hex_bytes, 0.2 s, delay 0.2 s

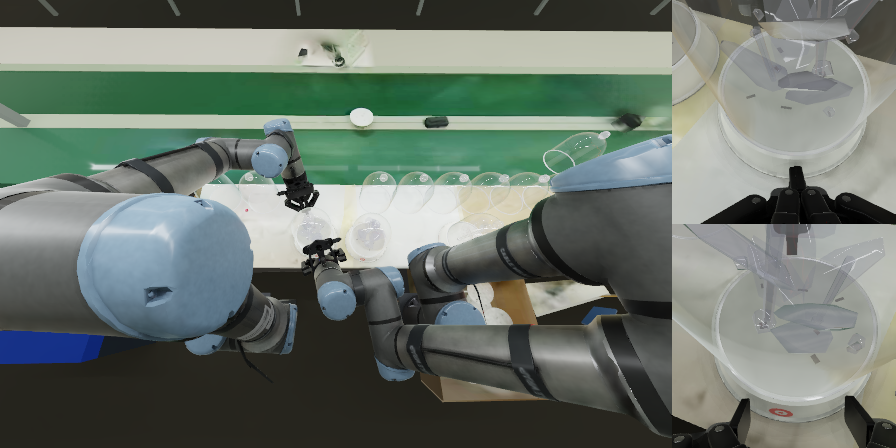R -49 716 139, -18 85 49, 94 0 34, 76. L -102 706 286, 18 85 -49, -94 0 -35, 0. Camera 755, 1 94 33, 100 -1 0

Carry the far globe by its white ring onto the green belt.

8608137C280080080024380F7F379B800800800FFF
